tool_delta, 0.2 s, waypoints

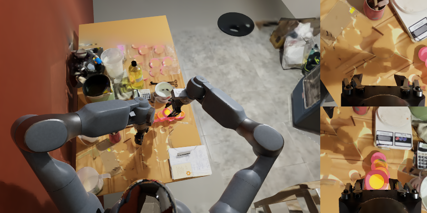R 45 1019 545, -42 91 5, -21 -16 96, 53. L -78 992 381, 0 100 0, 38 0 93, 69. Camera 1146, 0 87 50, 100 -1 0

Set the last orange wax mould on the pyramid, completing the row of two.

R490522510512494514489 L500500500500500500501
